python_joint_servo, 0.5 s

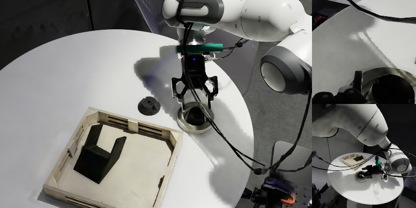R joints -33 50 -11 -73 35 61 24, 466 -219 55, -31 85 -42, 94 34 -1, 70. Camera 385 450 884, 19 -61 -77, -95 -30 0
arm.servo_j([-0.579, 0.881, -0.191, -1.268, 0.614, 1.073, 0.423])
arm.gripper.move(0.070)

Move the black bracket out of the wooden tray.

arm.servo_j([-0.432, 0.671, -0.211, -1.416, 0.633, 1.314, 0.649])
arm.gripper.move(0.040)
